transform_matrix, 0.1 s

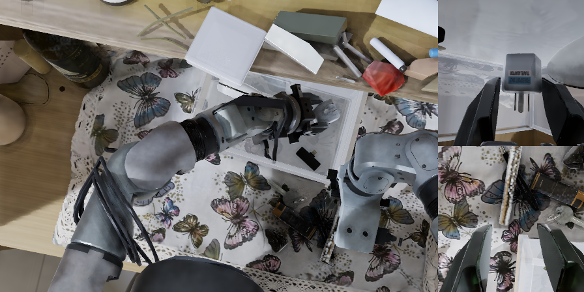R 210 -168 93, -30 -7 -95, 2 100 -7, 37. L 360 -118 29, 33 -68 -65, 89 45 -2, 36. Camera 148 12 832, 15 3 -99, 22 -98 0
right matrix: -0.954 0.016 -0.301 0.210 0.038 0.997 -0.065 -0.168 0.299 -0.074 -0.951 0.093; gripper: 0.037
left matrix: -0.306 0.893 0.329 0.360 0.578 0.449 -0.681 -0.118 -0.757 -0.018 -0.654 0.029; gripper: 0.036

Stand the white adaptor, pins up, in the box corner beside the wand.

right matrix: -0.949 -0.038 -0.312 0.206 -0.012 0.996 -0.084 -0.167 0.314 -0.076 -0.946 0.093; gripper: 0.038
left matrix: -0.289 0.901 0.323 0.361 0.583 0.434 -0.687 -0.121 -0.759 -0.010 -0.650 0.033; gripper: 0.049
